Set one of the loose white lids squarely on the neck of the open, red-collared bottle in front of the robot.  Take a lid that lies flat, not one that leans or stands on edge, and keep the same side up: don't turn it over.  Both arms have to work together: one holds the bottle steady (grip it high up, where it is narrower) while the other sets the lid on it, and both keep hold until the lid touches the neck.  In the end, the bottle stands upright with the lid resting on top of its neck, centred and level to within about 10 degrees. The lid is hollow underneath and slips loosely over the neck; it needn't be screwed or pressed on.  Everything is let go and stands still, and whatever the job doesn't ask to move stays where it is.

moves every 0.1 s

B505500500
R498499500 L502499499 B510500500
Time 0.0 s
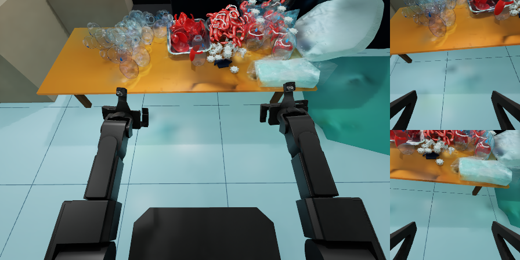C561 R574631347510554584599485498100e579608229 L438634346490555583599515502099e433609230

R498498500 L502499499 B515499500
R498499500 L502499499 B519499500
R499498500 L502499499 B521499500
R498499500 L502499499 B521498500
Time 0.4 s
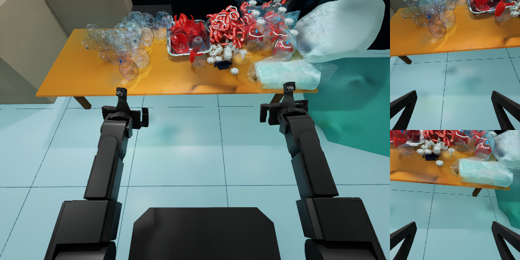C561 R574631347510554584599485498100e579608229 L438634346490555583599515502099e433609229

R499499500 B521498500
B521498500
B521498500
B521498500
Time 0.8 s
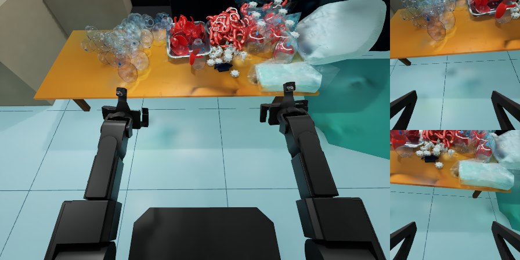C561 R574631347510554584599485498100e579608229 L438634346490555583599515502099e433609229

B521498500
B521498500
B521498500
B521497500
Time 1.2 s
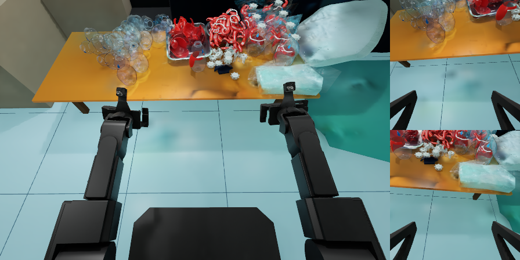C561 R574631347510554584599485498100e579608229 L438634346490555583599515502099e433609229

B520497500
B520497500
B520498500
B521498500
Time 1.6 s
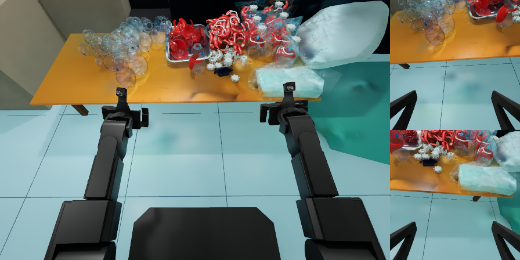C561 R574631347510554584599485498100e579608229 L438634346490555583599515502099e433609230

B521498500
B521498500
B521498500
B521498500
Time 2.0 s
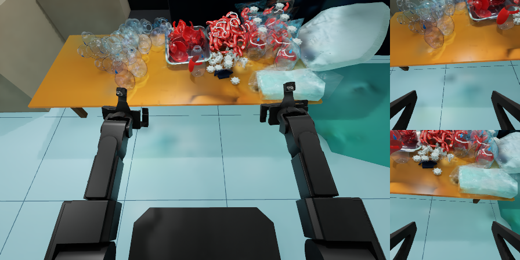C561 R574631347510554584599485498100e579608229 L438634346490555583599515502099e433609229

B521498500
B521498500
B521497500
B521497500
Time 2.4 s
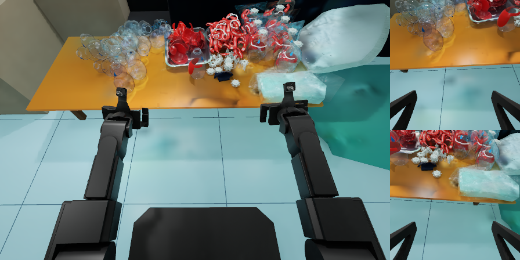C561 R574631347510554584599485498100e579608229 L438634346490555583599515502099e433609229

B521497500
B521498500
B521498500
B521498500
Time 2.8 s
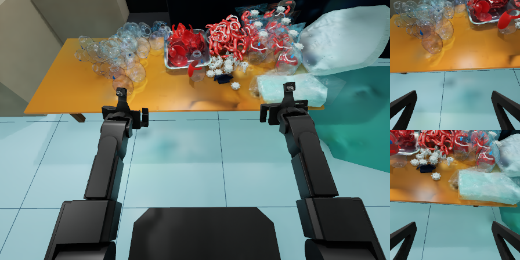C561 R574631347510554584599485498100e579608229 L438634346490555583599515502099e433609229

B521498500
B521498500
B521498500
B521498500
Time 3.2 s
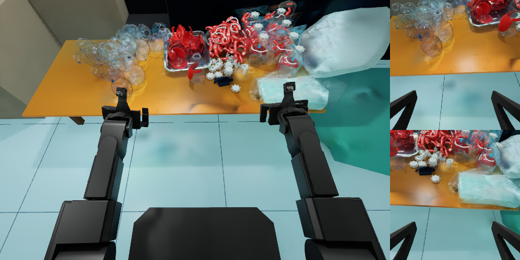C561 R574631347510554584599485498100e579608229 L438634346490555583599515502099e433609229

B520498500
B520498500
B520498500
B521497500
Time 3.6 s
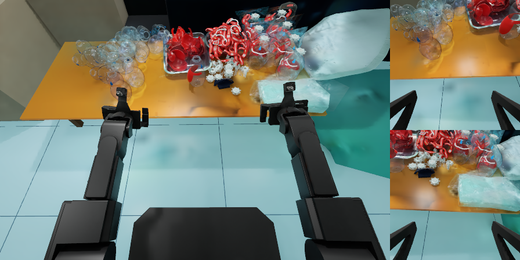C561 R574631347510554584599485498100e579608229 L438634346490555583599515502099e433609230

B521497500
B521497500
B521498500
B521498500
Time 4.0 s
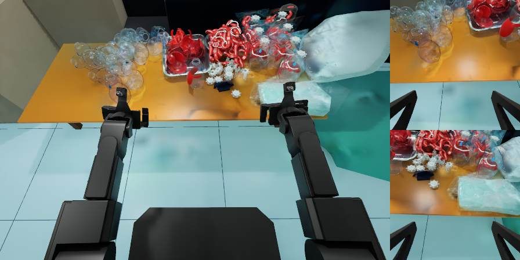C561 R574631347510554584599485498100e579608229 L438634346490555583599515502099e433609229

B521498500
B521498500
B521498501
B521498500
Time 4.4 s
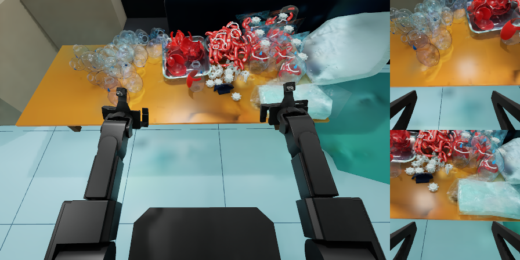C561 R574631347510554584599485498100e579608229 L438634346490555583599515502099e433609229

B521498500
B521498500
B521498500
B521497500
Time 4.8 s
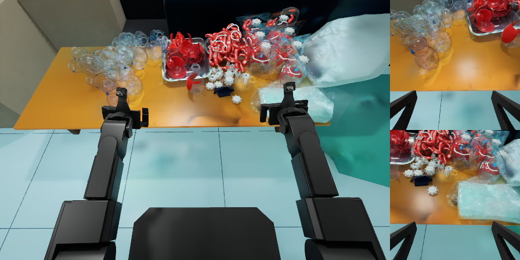C561 R574631347510554584599485498100e579608229 L438634346490555583599515502099e433609229

B521497500
B521497500
B521498500
B521498500
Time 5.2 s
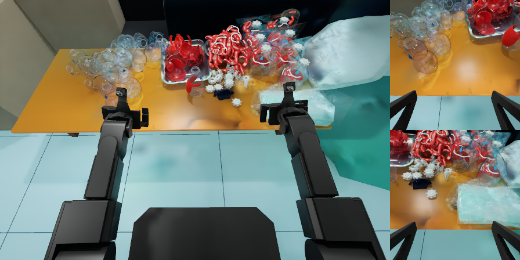C561 R574631347510554584599485498100e579608229 L438634346490555583599515502099e433609229

B520498500
B520498500
B520498500
B521498500
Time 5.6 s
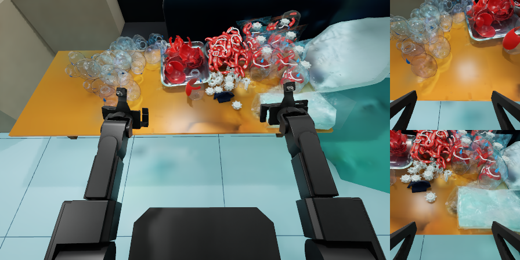C561 R574631347510554584599485498100e579608229 L438634346490555583599515502099e433609230

B521498500
B521498500
B521498500
B521497500
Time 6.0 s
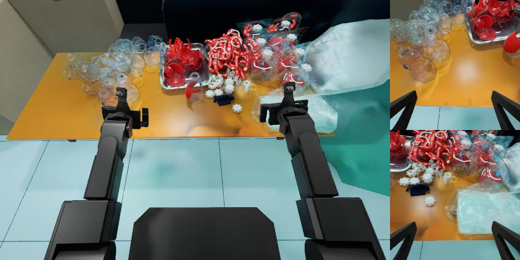C561 R574631347510554584599485498100e579608229 L438634346490555583599515502099e433609229

B521497500
B521497500
B521498500
B521498500
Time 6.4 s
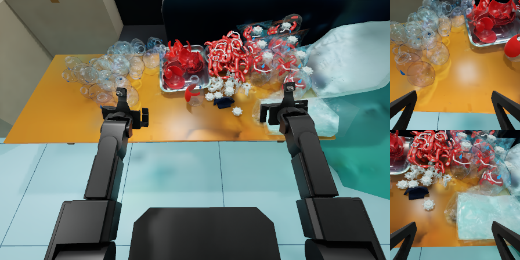C561 R574631347510554584599485498100e579608229 L438634346490555583599515502099e433609229

B521498500
B521498500
B521498500
B521498500
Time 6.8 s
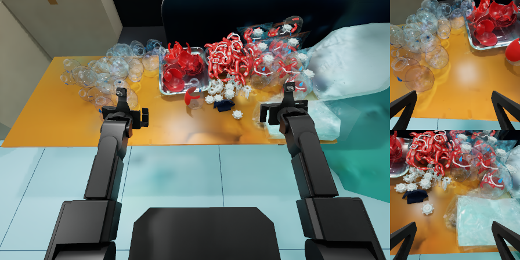C561 R574631347510554584599485498100e579608229 L438634346490555583599515502099e433609229

B521498500
B520498500
B520498500
B520497500
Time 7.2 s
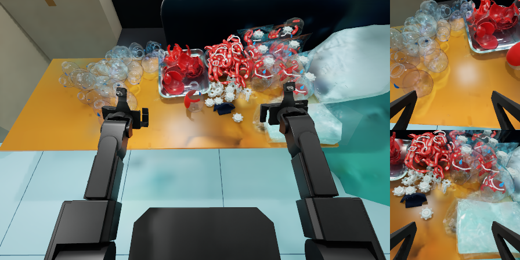C561 R574631347510554584599485498100e579608229 L438634346490555583599515502099e433609230

B521497500
B521497500
B521498500
B521498500
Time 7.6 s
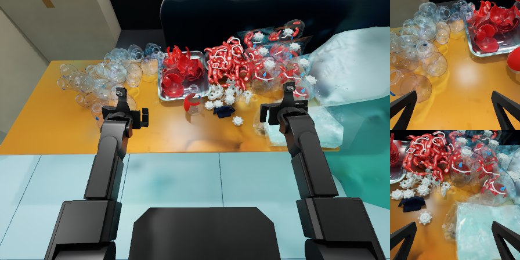C561 R574631347510554584599485498100e579608229 L438634346490555583599515502099e433609229

B521498500
B521498500
B521498500
B521498500
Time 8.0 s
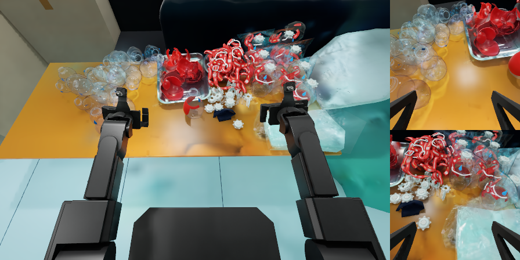C561 R574631347510554584599485498100e579608229 L438634346490555583599515502099e433609229

B521498500
B521498500
B521498500
B521497500
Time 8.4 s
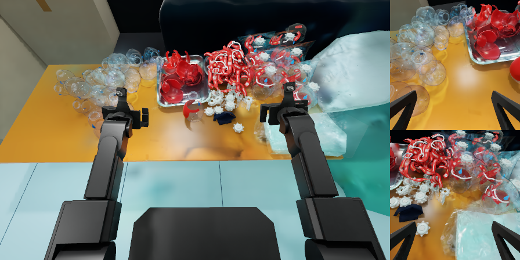C561 R574631347510554584599485498100e579608229 L438634346490555583599515502099e433609229

B521497500
B521497500
B521498500
B521498500
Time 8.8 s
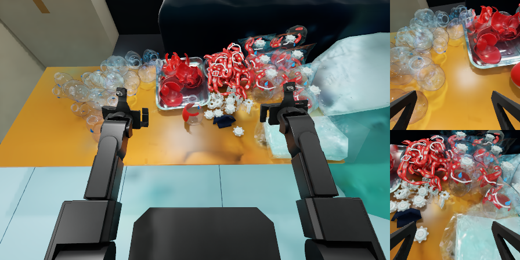C561 R574631347510554584599485498100e579608229 L438634346490555583599515502099e433609229

B521498500
B521498500
B521498500
B521498500
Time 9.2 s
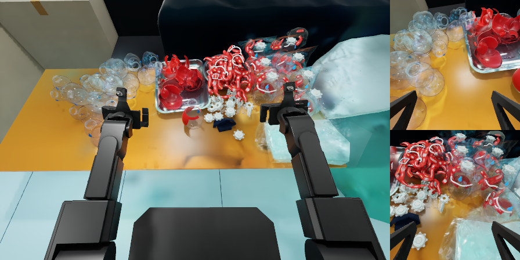C561 R574631347510554584599485498100e579608229 L438634346490555583599515502099e433609229

B520498500
B520498500
B520498500
B521497500
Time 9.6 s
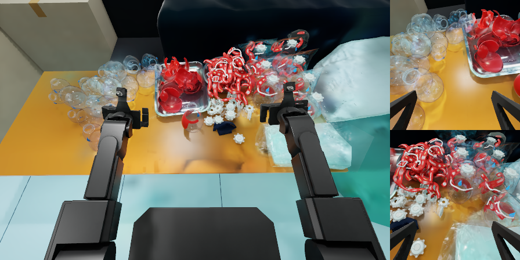C561 R574631347510554584599485498100e579608229 L438634346490555583599515502099e433609230

B521497500
B521497500
B521498500
B521498500
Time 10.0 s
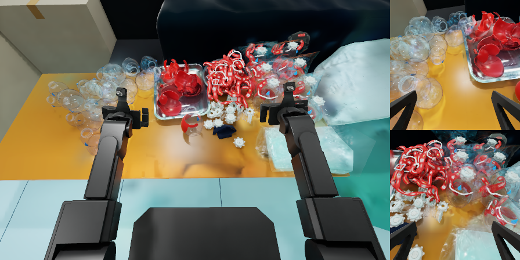C561 R574631347510554584599485498100e579608229 L438634346490555583599515502099e433609229

B521498500
B521498500
B521498500
B521498500
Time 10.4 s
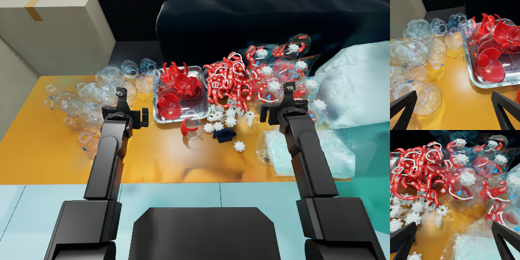C561 R574631347510554584599485498100e579608229 L438634346490555583599515502099e433609229

B521498500
B521498500
B521498500
B521497500
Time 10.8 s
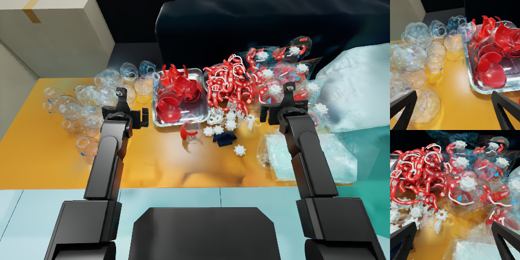C561 R574631347510554584599485498100e579608229 L438634346490555583599515502099e433609229

B521497500
B521497500
B516498500
B511499500
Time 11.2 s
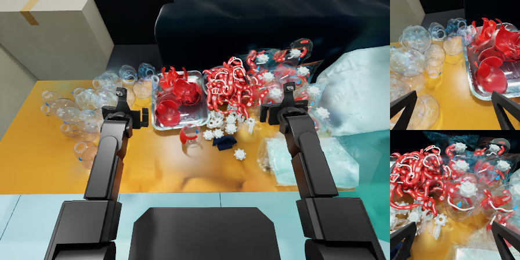C561 R574631347510554584599485498100e579608229 L438634346490555583599515502099e433609229

B506499500
hold
hold
hold
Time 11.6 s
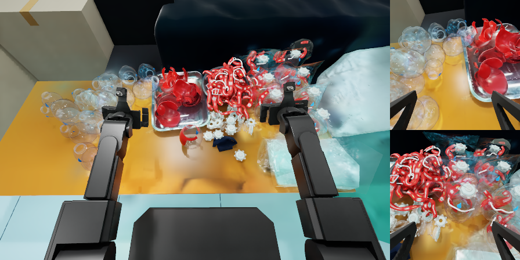C561 R574631347510554584599485498100e579608229 L438634346490555583599515502099e433609229

R495500491497497500475 L508500496503507497500
R490500482493495500475 L516501492506514494500
R488499476493494500487 L513505484506516495500
R487502474492493500500 L508507482505516496500
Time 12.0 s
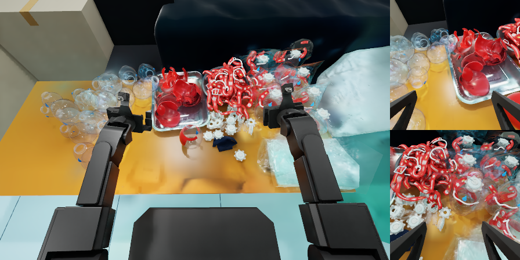C561 R570631341505561579599485505073e581608226 L446633344511547588599506485099e429608226

R486505474492492501500 L511505485505517496500
R487504476493492501500 L515506487506517496500
R489506475492493500500 L514509485505517496500
R488508475491493500500 L514514483503517495500
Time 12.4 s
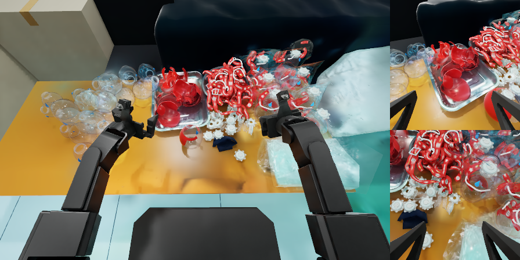C561 R566633332497570571598488516074e583608222 L454631341537534587592501461099e421605224

R487510477492492500500 L513513484504517496500
R488512477492493500500 L512512486504516496500
R490515477491493500500 L514511489504516496500
R488516477491492500500 L514508492505517495500
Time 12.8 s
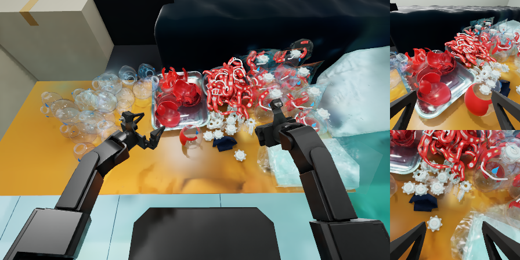C561 R561638325490577563596491527074e585607219 L463634334560522577579497439099e415602226

R490518480491493500500 L514505497506517495500
R491521480491493501500 L511506498506516497500
R493523482491493500500 L511508498505515497500
R497525483491495499500 L509508499504513498500
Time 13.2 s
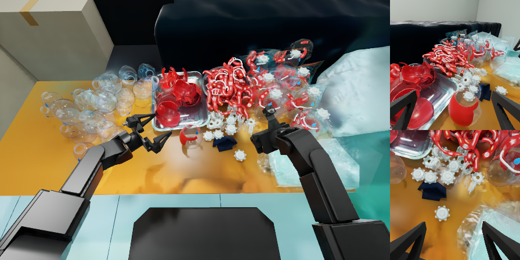C561 R558643320484583554593494536074e587606219 L471635331578508563563498422099e412600235

R498521486493496500500 L506506501503510499500
R497514490495497500500 L500504502501505500500
R499512492495498500500 L499504503501505501500
R499512492496497500500 L500503503502506500500
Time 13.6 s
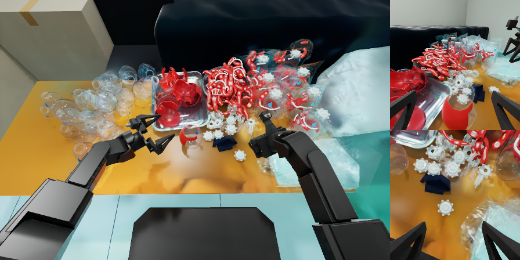C561 R556648317482585549592497540074e588606219 L474637330583503555555498417099e412598241

R499512493496497500500 L501502505502506500500
R500511495496498500500 L500502505503505500500
R499510496496498500500 L500504503502505500500
R499510495496497500500 L501504504501505500500
